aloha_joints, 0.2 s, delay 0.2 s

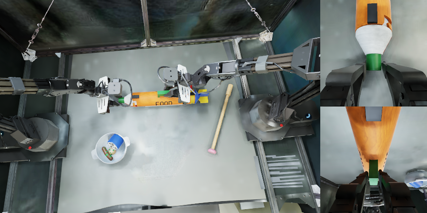R joints -26 1 40 -113 -18 97, 126 -58 90, 2 68 -73, -100 3 1, 16. L joints 31 1 52 -65 16 94, 133 146 31, 1 -56 -83, -100 4 -4, 23. Camera -181 -17 835, 32 -1 -95, -9 -100 -1
[0.538, 0.023, 0.908, -1.141, 0.281, 1.635, 0.38, -0.458, 0.024, 0.702, -1.972, -0.312, 1.692, 0.26]

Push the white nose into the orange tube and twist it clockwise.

[0.538, 0.019, 0.909, -1.137, 0.283, 1.635, 0.75, -0.461, 0.025, 0.699, -1.971, -0.315, 1.688, 0.71]
